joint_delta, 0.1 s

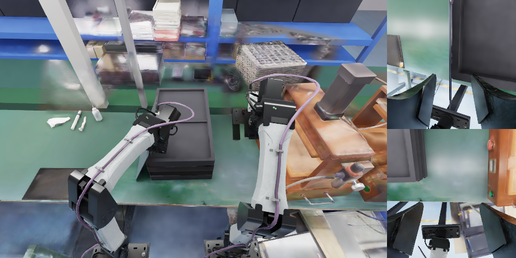R joints -12 86 115 -85 -5 -10, 292 -268 335, 56 -4 -83, -4 -100 2, 87. L joints -31 98 97 -70 -32 -19, 336 103 216, 50 32 -80, 0 -93 -37, 54. Camera -126 -49 865, 66 -3 -75, -4 -100 1

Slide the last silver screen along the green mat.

L486523584420502482506
